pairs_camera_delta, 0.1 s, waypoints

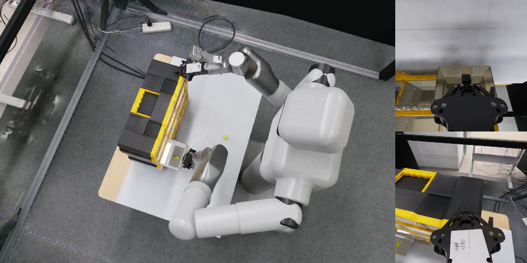R -84 -245 1233, -95 4 32, 5 -96 27, 0. L -59 126 1395, -45 11 89, -31 91 -27, 0. Camera 1438, 0 -28 -96

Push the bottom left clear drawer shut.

R: position x=+0 y=+1 z=+5 rotation rx=-0.4 ry=+0.9 rz=-0.1 | L: position x=-40 y=-14 z=+3 rotation rx=-0.1 ry=+0.3 rz=-0.1
